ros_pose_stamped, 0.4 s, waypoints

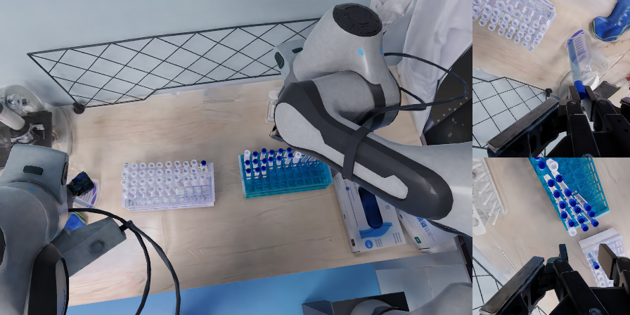R 475 -107 270, 1 20 -98, -89 45 8, 40. L 348 313 372, 36 17 -92, -47 88 -2, 12. Camera 171 30 979, 33 -4 -94, -14 -99 0
right_pose: {position: {x: 0.4749, y: -0.1065, z: 0.2699}, orientation: {x: -0.517, y: 0.850, z: 0.083, w: 0.054}}
right_gripper: {position: 0.0398}
left_pose: {position: {x: 0.3484, y: 0.3130, z: 0.3725}, orientation: {x: -0.241, y: 0.949, z: 0.039, w: 0.202}}
left_gripper: {position: 0.0118}

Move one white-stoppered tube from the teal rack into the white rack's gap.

right_pose: {position: {x: 0.4775, y: -0.0574, z: 0.2202}, orientation: {x: -0.695, y: 0.674, z: 0.196, w: 0.154}}
right_gripper: {position: 0.0293}
left_pose: {position: {x: 0.3422, y: 0.3198, z: 0.3722}, orientation: {x: -0.238, y: 0.946, z: 0.055, w: 0.211}}
left_gripper: {position: 0.0000}
